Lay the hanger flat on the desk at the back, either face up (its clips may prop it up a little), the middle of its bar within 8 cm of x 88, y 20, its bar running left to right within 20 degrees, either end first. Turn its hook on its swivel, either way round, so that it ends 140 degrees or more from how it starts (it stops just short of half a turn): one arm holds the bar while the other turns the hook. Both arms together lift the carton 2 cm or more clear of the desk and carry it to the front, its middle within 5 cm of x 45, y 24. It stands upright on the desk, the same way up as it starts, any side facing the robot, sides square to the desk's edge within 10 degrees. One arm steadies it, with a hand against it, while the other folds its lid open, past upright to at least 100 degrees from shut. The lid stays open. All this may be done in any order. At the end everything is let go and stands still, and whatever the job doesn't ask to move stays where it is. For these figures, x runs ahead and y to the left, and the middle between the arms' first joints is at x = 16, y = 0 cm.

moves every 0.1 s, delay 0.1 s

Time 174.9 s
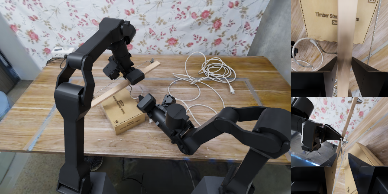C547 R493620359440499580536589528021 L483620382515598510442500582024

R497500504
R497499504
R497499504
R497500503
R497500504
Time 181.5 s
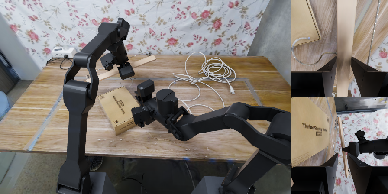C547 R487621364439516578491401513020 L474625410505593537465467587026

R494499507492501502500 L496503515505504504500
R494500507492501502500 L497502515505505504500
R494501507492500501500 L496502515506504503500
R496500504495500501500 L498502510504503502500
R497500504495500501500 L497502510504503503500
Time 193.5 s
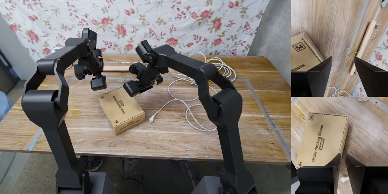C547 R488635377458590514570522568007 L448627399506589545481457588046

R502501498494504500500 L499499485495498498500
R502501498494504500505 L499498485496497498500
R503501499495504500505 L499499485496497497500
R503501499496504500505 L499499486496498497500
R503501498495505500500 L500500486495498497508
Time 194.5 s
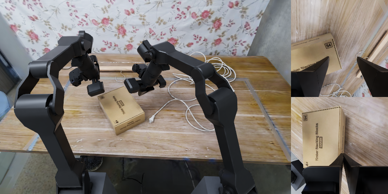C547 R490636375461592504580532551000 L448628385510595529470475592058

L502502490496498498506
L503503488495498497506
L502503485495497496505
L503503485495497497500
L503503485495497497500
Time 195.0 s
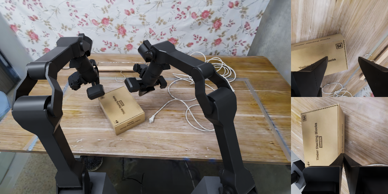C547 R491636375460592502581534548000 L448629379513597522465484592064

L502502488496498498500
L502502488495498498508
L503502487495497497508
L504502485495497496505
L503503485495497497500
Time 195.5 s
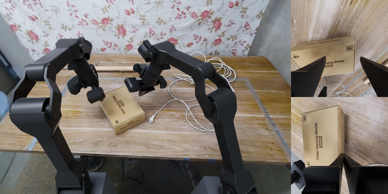C547 R491636375460592502581534548000 L450630372516598514460494592072

L503504485494497497500
L503503488495498498500
L503502488496498497507
L503502487496497497507
L503503486495497497505
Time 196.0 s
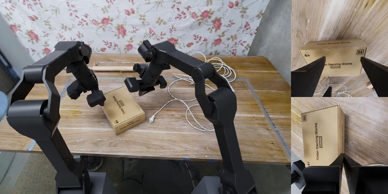C547 R491636375460592502581534548000 L451632365520598506456503590076

L503503487495497498500
L502503488496498498500
L502501489496498498500
L502501492497498498500
L501501492497498498507
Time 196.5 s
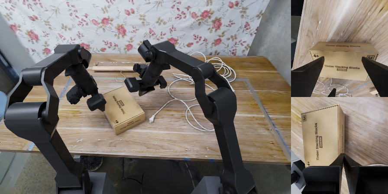C547 R491636375460592502581534548000 L452633359524597499453512587079

L502501492497498498507
L501501492498499498505
L501501494498499499500
L502501494498499499500
L502501495
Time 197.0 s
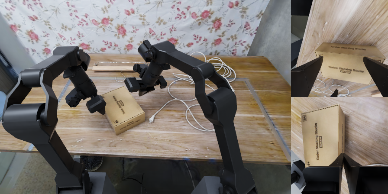C547 R491636375460592502581534548000 L452634356526596496451517585085

L501501495498499499500
L501501495
L501500496499499498500
L501501496498499499500
L501501495498498499500
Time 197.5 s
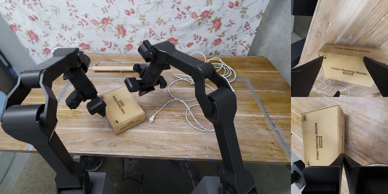C547 R491636375460592502581534548000 L453634354528596494450520584085

L502501495
L501501495498499499500
L501500496
L501500495498499499500
L501501496
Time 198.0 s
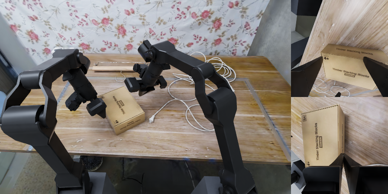C547 R491636375460592502581534548000 L453635352529595491449523583085

L501501497
hold
hold
hold
R500505500 L500505500
R499510500 L501512501
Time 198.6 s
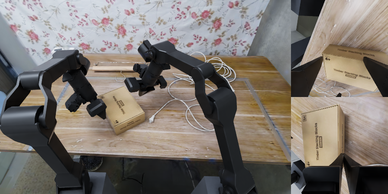C547 R491636375460592502581534548000 L454635350529595490448524582085

R499512500 L501515501
R498512500501500499500 L501515501500500499500
R499510500 L501513500
R498510499 L501513501
R498510499 L502514502
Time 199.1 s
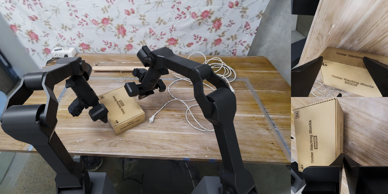C547 R490642374462592503581532549000 L454642350530595490448525582085

R497510499 L503515502
R498510499 L502514502
R496509497 L504511503
R493506496 L506509504
R492503495 L508504504
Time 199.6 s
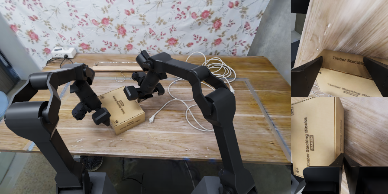C547 R489646373461592503581532549000 L455648351530595491448525582085

R493501495 L507502503
R496499497 L505499502
R496497497 L503496502
R496491497 L502491502
R496486497 L502486502
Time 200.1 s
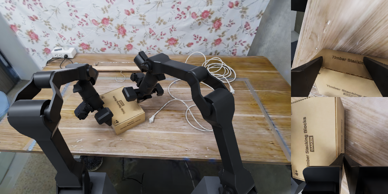C547 R488646373463593504583530548000 L457648352528595490447525581085

R497487497 L503487502
R497487497 L503486502
R497485497 L502485501
R496484497 L502483501
R497490497 L502489501
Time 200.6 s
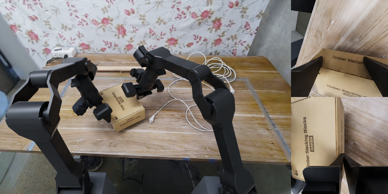C547 R488640373463593504583530547000 L457642352528595489447525581085

R496496496 L502496502
R496499497 L502499502
R496499497 L502498502
R496498497 L502498502
R496499497 L502498502
R497500498 L502499501
R497499497 L503499502
R497500497 L502499502
R496500497 L502499501
R497499497 L502499501
R497499497 L502499501
R496499497 L503498502
R497499497 L502499501
R493499492499502502500 L497498500501503499500
R490500487499505502500 L493498498501506499500
R489499485499507501500 L490499497501507499500
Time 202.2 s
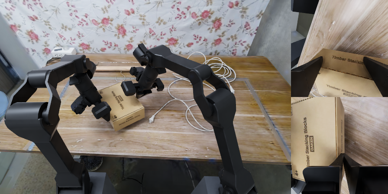C547 R488638372463593505583531545000 L456640351528595489449525582085

R489500484499507500500 L489500498501508499500
R490499487500505501500 L492499499501506499500
R490499486499505501500 L492499499501506500500
R490499486499506501500 L492499497500507500500
R489499485499506501500 L491499498500508500500
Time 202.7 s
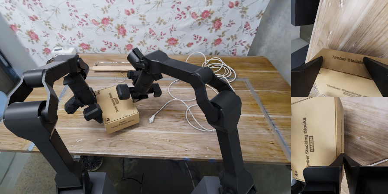C547 R484638367464593510588530535000 L450640350527595486459525588085

R488499485500506502500 L490499498501508499500
R489498487500505501500 L492499498501506499500
R489498487500505501500 L493499498501506499500
R489499487500506501500 L493499498501507499500
R488498485499506502500 L492499498501507500500
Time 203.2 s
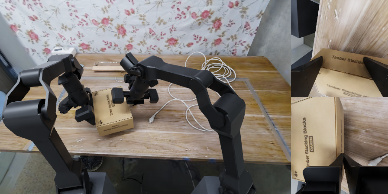C547 R480639361466593514592530525000 L444640348525595483469525592085

R488498485499507502500 L491499498500508500500
R488499486499506501500 L493499499500507499500
R489500487500505501500 L493500498500506499500
R489499487500506501500 L493501498501507499500
R488499487500506501500 L492501498501507499500
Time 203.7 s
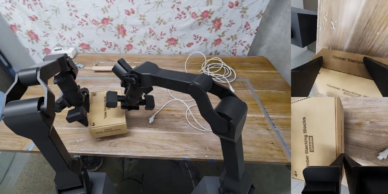C547 R476639355468593518594530514000 L439640347523595480480525595085

R488500486499506501500 L492501498500507499500
R488500487500505502500 L493500498500507499500
R488501488500506502500 L494502498500507500500
R488503487500506501500 L494504498500506500500
R488503488500506501500 L494505498500507499500
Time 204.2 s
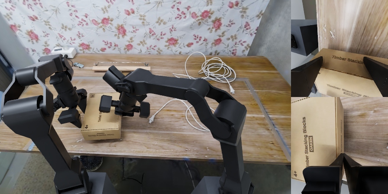C547 R472640350470593522595530503000 L434641346520595477491525597085

R488503488500506502500 L494505498500507499500
R487503488499506502500 L494506498500507499500
R490502491499504502500 L497504498500504499500
R494505497 L500508499
R496510499 L503512500
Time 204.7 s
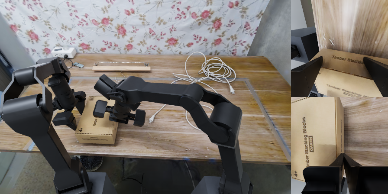C547 R469643345472593524595530493000 L431644345518595476501525597085

R496508499 L503511500
R496506499 L503508500
R496504499 L503507500
R497504499 L503506500
R496502499 L503504500
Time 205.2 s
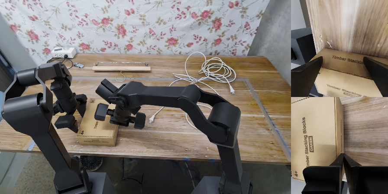C547 R469647345472593524595531493000 L430649345518595476501524597085

R500501499 L501502500
R504501499 L498501499
R505496499 L499501500
R505492499
R505492499
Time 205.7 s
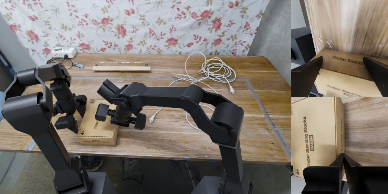C547 R469646344469592524594533494000 L431649345520595475501525597085

R501492500501500497506
R499492501501500495506
R497492501501500495506
R497494500501500496505
R498494500501500496505
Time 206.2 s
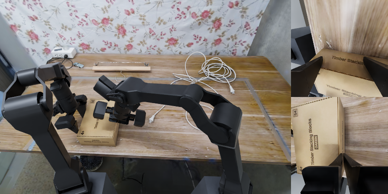C547 R469642344474593525596528495002 L431649345520595475501525597085

R498494500501500496505
R499496501
R499497500500501498506
R498496500500501498506
R498496500501500497500
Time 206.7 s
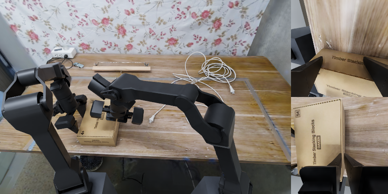C547 R468640345479594526597523495006 L431649345520595476501525597085

R499496501501500497500
R498496500501500497500
R499496500
R499496501500501498500
R498496501500501497500
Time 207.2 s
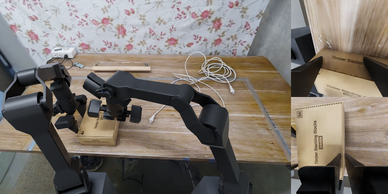C547 R467638345484595527598518496008 L431649345520595476501525597085

R498495500501500497500
R499495500501500497500
R498496500500500497500
R499497501
hold
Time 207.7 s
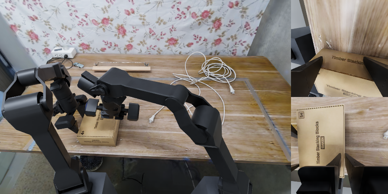C547 R466636345488596527599513496008 L431649345520595476501525597085

hold
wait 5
R500506501497499500500
R500511501493498500500 L500500500
R500514502491498500500 L500499501
R500509501494499500500
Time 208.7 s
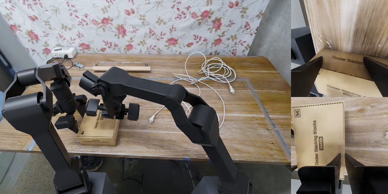C547 R466639345488597522599513495008 L431649345520595476501525597085

R500508500
R500509499
R500507499
R500504500
R499504500
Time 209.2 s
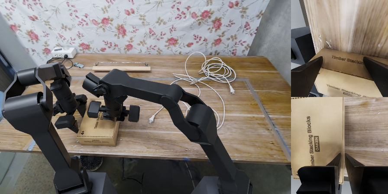C547 R467643345488598518599513496008 L431649345520595476501525597085

R498503500 L501500501
R496502500 L502500500
R493501500 L503500500
R494501500 L503501500
R496501499 L502501499
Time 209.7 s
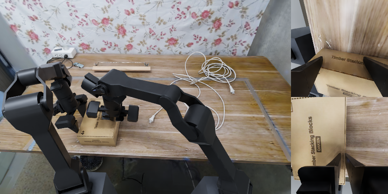C547 R466643346489598518599512495008 L431649345519595476501525597085

R498500499 L502502500
R498497499 L502503499
R498497500 L503503500
R498496500 L502502499
R498494499 L502501499
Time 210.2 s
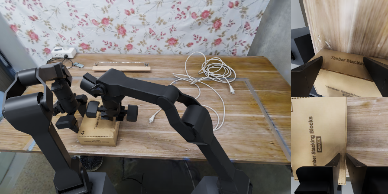C547 R465643346490598518599511495010 L431649345519595476501524597085

R498494499 L502501500
R498495499 L502502499
R498494499 L502501499
R499496499 L502501499
R498495499 L502501499
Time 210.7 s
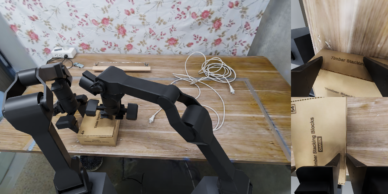C547 R465640346490598518599511495010 L431650345519595476501524597085

R498494500 L502501499
R498495500 L502501499
R499497499 L502501499
R498498499 L502501499
L502501500
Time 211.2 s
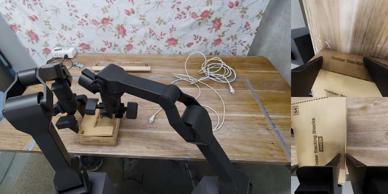C547 R465639346490598518599511495010 L431650345519595476501524597085

R498500499 L502501499
L502501499
R499500498 L502501499
L503501499
L502501499
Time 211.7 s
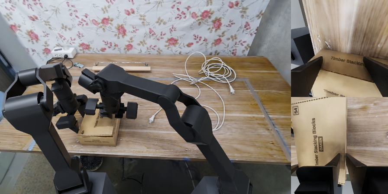C547 R465638346490598518599511495010 L431650345519595476501524597085

L502501499
L502501499
hold
L502501499
L502501499
L502500500
L502500499
hold
L502501499
hold
R505501500500499500489 L501500499
R512499500500499500489 L499499500
R514499500 L498498500
R510500500
R508505501501501506500 L498498500
R508510500503501513498 L499499500
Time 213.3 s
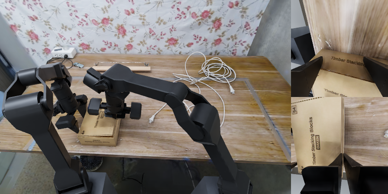C547 R469638345486597518599515496002 L431649345520595475501525597085

R506509500503501511498
R503507502502501504498
R500506502
R496506502 L501499500
R491503502 L503499500
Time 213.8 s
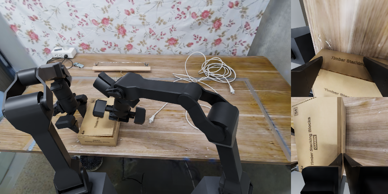C547 R469641345475595521596526496002 L431649345520595475501525597085

R493497502499501501498 L504501500
R497491501498502503500 L504502500
R497486502498504506500 L504502499
R496484501498504506500 L503502499
R495483501497504507500 L503502499
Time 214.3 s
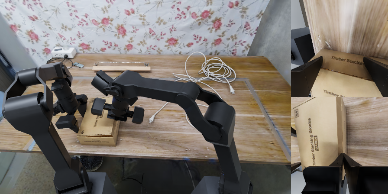C547 R468639345474595519596528492000 L431649345518595476501524597085

R495485501498503506500 L503502499
R494486502498504506500 L503502499
R493486501498504506500 L503502499
R492484501498504507500 L503502499
R494487501498503506500 L504502499
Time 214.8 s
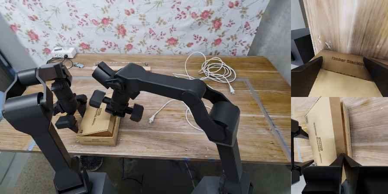C547 R466632345466593518592536484000 L430649345517596476500524597085

R493488501498503506500 L504501498
R491488501498504506500 L504501499
R491488501497504506500 L504502499
R492491501498503505500 L504501499
R492492501498503505500 L504501499
